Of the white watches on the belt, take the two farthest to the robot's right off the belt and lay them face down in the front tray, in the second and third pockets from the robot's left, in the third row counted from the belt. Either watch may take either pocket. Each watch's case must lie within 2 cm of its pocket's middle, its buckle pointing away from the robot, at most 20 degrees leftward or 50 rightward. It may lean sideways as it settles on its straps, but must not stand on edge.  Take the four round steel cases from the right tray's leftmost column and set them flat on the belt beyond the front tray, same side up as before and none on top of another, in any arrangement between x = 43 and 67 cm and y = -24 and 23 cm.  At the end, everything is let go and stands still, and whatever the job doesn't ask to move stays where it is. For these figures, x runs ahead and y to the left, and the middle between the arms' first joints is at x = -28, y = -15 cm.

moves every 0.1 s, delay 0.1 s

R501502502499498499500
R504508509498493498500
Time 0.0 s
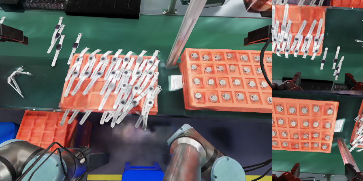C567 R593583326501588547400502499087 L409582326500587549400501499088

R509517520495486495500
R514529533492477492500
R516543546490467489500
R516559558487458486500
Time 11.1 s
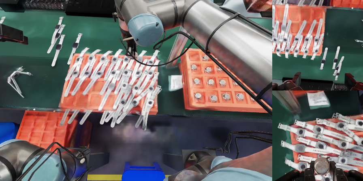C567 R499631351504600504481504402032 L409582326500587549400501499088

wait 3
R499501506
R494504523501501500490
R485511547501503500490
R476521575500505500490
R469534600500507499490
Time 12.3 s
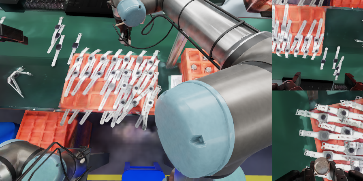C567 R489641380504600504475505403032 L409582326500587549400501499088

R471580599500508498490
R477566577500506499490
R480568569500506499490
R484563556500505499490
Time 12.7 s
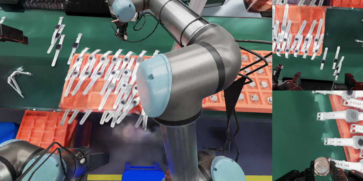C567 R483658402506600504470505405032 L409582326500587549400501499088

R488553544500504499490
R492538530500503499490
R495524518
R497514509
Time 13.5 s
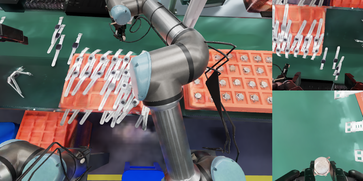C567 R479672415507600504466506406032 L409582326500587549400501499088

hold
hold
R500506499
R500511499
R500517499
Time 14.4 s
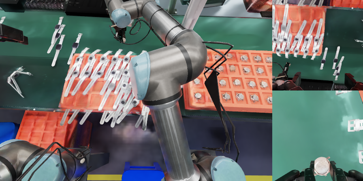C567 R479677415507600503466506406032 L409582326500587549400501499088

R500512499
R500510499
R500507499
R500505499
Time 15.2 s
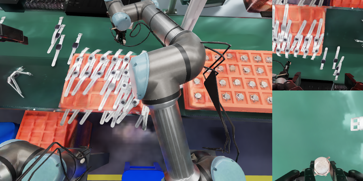C567 R479681415507600503466506406035 L409582326500587549400501499088

R500494500
R500489500
R500483500
R500478500
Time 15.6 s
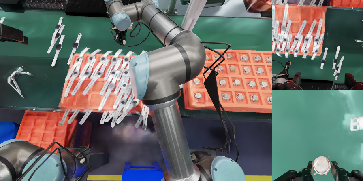C567 R479681415507600503466505406040 L409582326500587549400501499088

R500473500
R500472500
R500477500
R500483500
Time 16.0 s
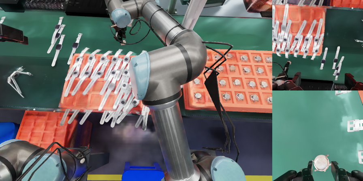C567 R479676415507600503466505406040 L409582326500587549400501499088

R500488500
R499492500
R499494501
R499495501
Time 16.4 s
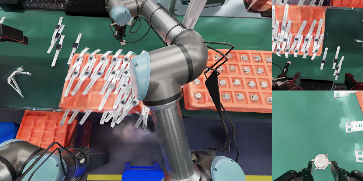C567 R479674415507600503466505406040 L409582326500587549400501499088

R500495501
R500496500
R500498500
hold
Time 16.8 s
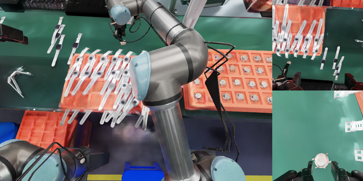C567 R479672415507600503466506406040 L409582326500587549400501499088

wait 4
R501498498
R502489491
R505475480500499500500
R508458466500498501500
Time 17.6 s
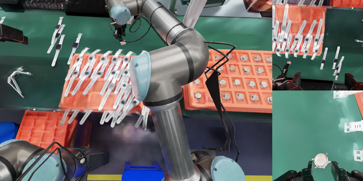C567 R479671415507600503466506406040 L409582326500587549400501499088

R513443450500497501500
R518430433500496501500
R523422416500495501500
R528419398500495501500
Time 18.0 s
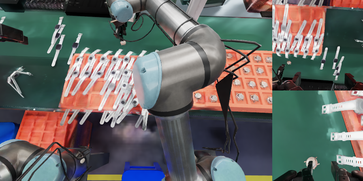C567 R482659404506600503468505406040 L409582326500587549400501499088

R523438417500496501500
R528441405500496501500
R532445392500495501500
R527459412500496501500
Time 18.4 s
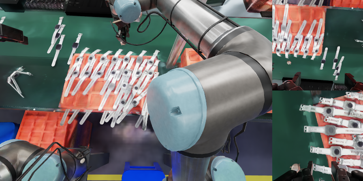C567 R488642382506600504471505404040 L409582326500587549400501499088

R532461396501495501500
R537468384501495501500
R530477406500496500500
R535483393500496500500
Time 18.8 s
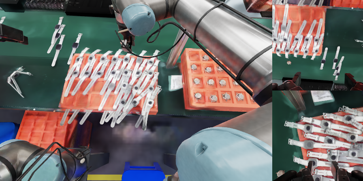C567 R496631357505600504475505403040 L409582326500587549400501499088

R539492385500495500500
R543501373500495501500
R535505399500496501500
R535513399500496501500
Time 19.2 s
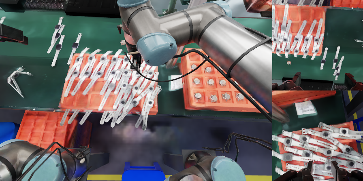C567 R506628331504600505478505403040 L409582326500587549400501499088

R533520405500496501500
R533525406500496501500
R531528413500496500500
R526527427500497500500
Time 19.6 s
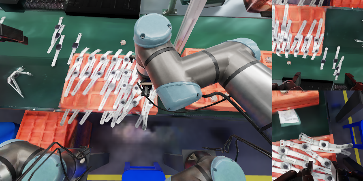C567 R514632307503600505482505402040 L409582326500587549400501499088

R519522446
R512516466
R507510481
R503505490
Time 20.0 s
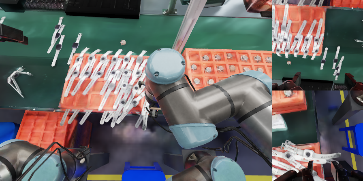C567 R519637293503600505483505402040 L409582326500587549400501499088

R502503495
R501501498
hold
hold
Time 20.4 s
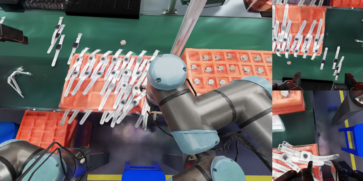C567 R520638291503600505484505401040 L409582326500587549400501499088

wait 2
R501500506
R506502521500499501500
R514505543500498501500
R527510568500496501500
R543515592500495501500
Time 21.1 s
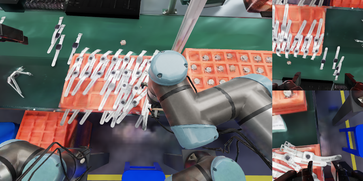C567 R522639295503600505485505401040 L409582326500587549400501499088

R562521610500494501500
R554518589500496501500
R570523594500495501500
R586528595500495501500
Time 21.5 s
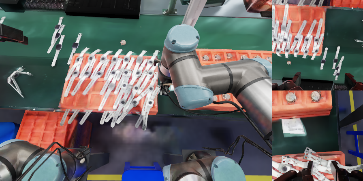C567 R533643318502600505489505401040 L409582326500587549400501499088

R572523575500496501500
R588528576501496501500
R597531571501496501500
R604534566501496501500
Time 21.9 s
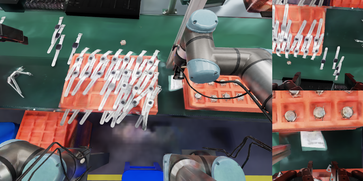C567 R551649338501600505492505400040 L409582326500587549400501499088

R583527550501496501500
R576525539501497500500
R557519527
R540513518
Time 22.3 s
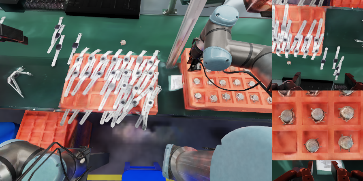C567 R572656351500600505496505400040 L409582326500587549400501499088

R525508511
R513504506
R506502504
R503500502
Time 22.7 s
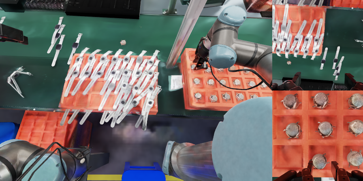C567 R580659355501600506496506400040 L409582326500587549400501499088

hold
hold
hold
hold
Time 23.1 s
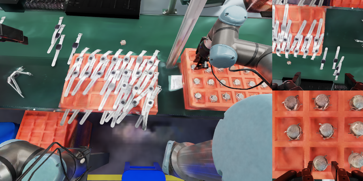C567 R581659355501600506496506400040 L409582326500587549400501499088

hold
R499503500
R499507500
R498510500501499500500
R498513500
R498512500
R499511500
R499509499
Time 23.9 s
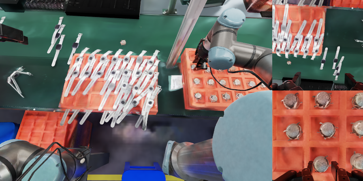C567 R580661356501600507497507400040 L409582326500587549400501499088

R499507499
R499506499
R499504499
R499503498
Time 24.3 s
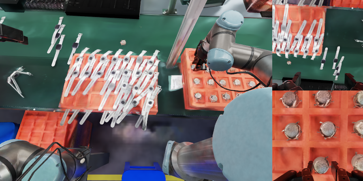C567 R580662356501600507497507400040 L409582326500587549400501499088

R499502497
R499502495499500501500
R499501494
R500500494498500500500
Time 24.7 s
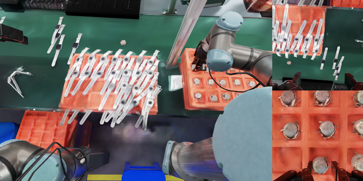C567 R580663355500600507497507400040 L409582326500587549400501499088

R500499494
R500499495
R501499497
R500500501
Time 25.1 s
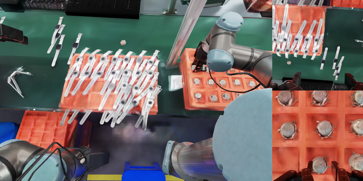C567 R580663354500600505497505400040 L409582326500587549400501499088

R500500505
R500502505
R500503505
R500504503
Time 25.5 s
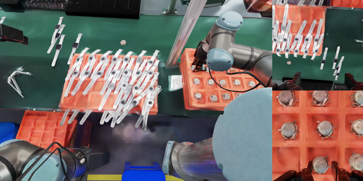C567 R580663354500600505497505400040 L409582326500587549400501499088

R501504501
R501503501
R501502500
R500502500
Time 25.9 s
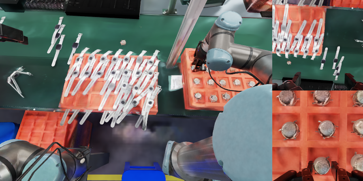C567 R580664355500600505497505400040 L409582326500587549400501499088

hold
R500502500499500501469
R500501500499500501469
R500501500499500500469
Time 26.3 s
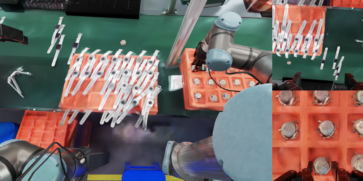C567 R580664355500600505497505400040 L409582326500587549400501499088

hold
R500497500500500500478
R500495500500500500478
R500491500500500500478
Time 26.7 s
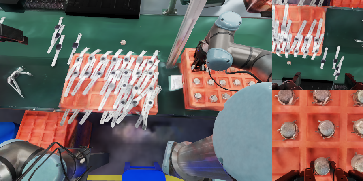C567 R580664355500600504497504400033 L409582326500587549400501499088

R500487500
R500482500
R500478500
R500476500
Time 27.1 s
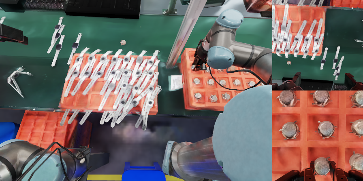C567 R580662355500600504497504400033 L409582326500587549400501499088

R500478500
R500484500
R500489500
R500493500
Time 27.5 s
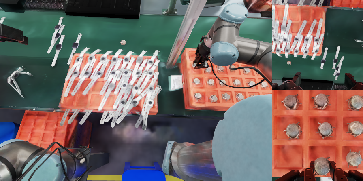C567 R580657355500600504497504400033 L409582326500587549400501499088

R500496500
R500497500
R500498500
hold
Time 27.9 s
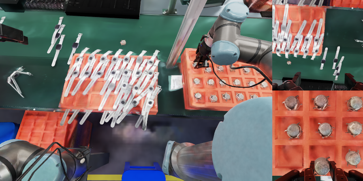C567 R580656355500600504497504400033 L409582326500587549400501499088

hold
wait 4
R493500498
R474498490500501500490
R447496477500502500490
